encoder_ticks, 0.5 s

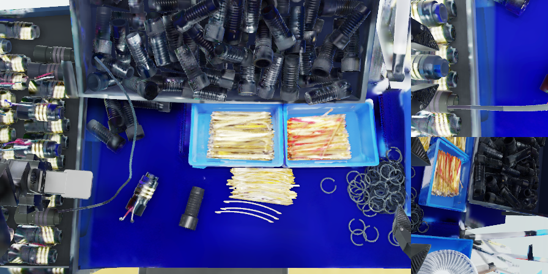R joints 57 -7 -46 -158 -27 42 32, 271 -337 206, 79 21 -57, 24 -97 -2, 103. L joints -63 91 -98 -140 -7 53 -54, 248 383 65, 0 10 -99, -100 0 0, 49. Camera 209 42 975, 18 1 -98, 7 -100 0
2699,1967,1525,254,1737,2529,2418,103,1331,3080,931,452,1967,2651,1428,49

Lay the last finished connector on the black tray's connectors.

2699,1967,1525,254,1737,2529,2418,103,1270,3037,991,451,2129,2749,1377,50
